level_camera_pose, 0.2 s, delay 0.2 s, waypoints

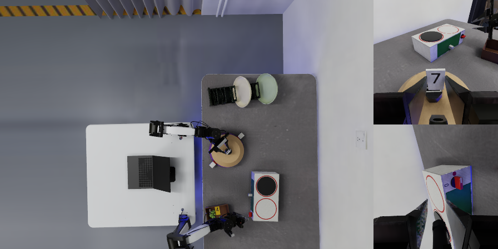R 338 1863 -582, 91 41 -1, -40 89 21, 28. L 218 1824 -162, 66 39 -64, -70 1 -72, 29. Camera 2005, -1 100 0, 100 1 0
R584966104591541499460589521028 L555956210566539436430501428029

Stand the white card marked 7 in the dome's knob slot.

R581963104590543498459589521028 L556958210568535435430502428000
